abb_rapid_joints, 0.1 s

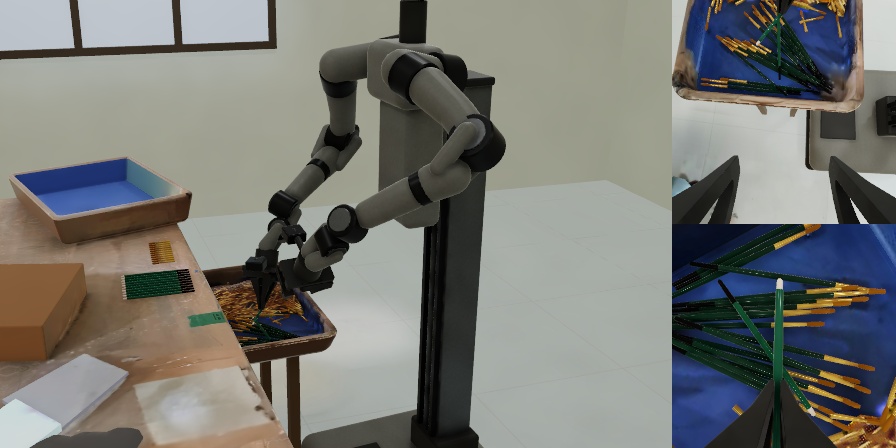R joints 13 42 -32 -112 -7 37 -25, 370 -94 -139, 27 41 -87, 84 -54 0, 4. L joints -11 75 -44 -120 9 7 -43, 359 151 1, 2 -61 -79, -100 -4 1, 59. Torso joints 680. Base. Camera 860 1615 716, -35 -87 -34, -93 37 0
T_ROB_R: MoveAbsJ [12.6,42.3,-32.5,-111.9,-7.1,37.3,-25.4], vmax, fine, tool0;
T_ROB_R: g_MoveTo 3.7;
T_ROB_L: MoveAbsJ [-10.6,74.6,-43.9,-119.8,8.5,7.1,-42.5], vmax, fine, tool0;
T_ROB_L: g_MoveTo 59.4;
Set_torso [679.7];
Set_base [0.0,0.0,0.0];

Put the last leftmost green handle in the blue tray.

T_ROB_R: MoveAbsJ [12.6,41.6,-32.4,-110.2,-7.6,36.2,-25.4], vmax, fine, tool0;
T_ROB_R: g_MoveTo 0.0;
T_ROB_L: g_MoveTo 60.5;
